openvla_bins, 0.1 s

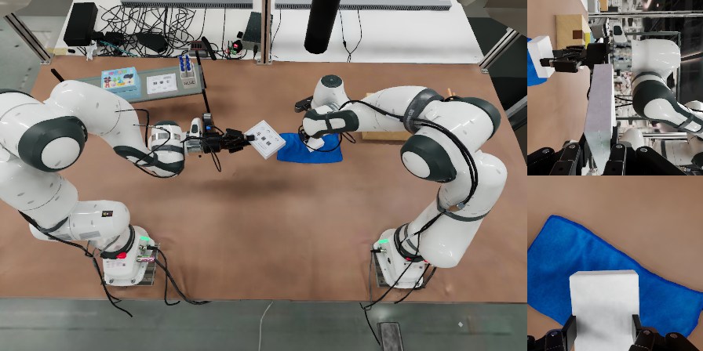R 213 -164 1250, -3 41 91, 87 -43 22, 59. L -45 -129 1034, 100 -7 5, 2 -41 -91, 25. Camera 1159, 2 -40 -91

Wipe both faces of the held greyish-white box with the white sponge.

127 122 111 128 127 127 57 128 128 128 128 128 128 0
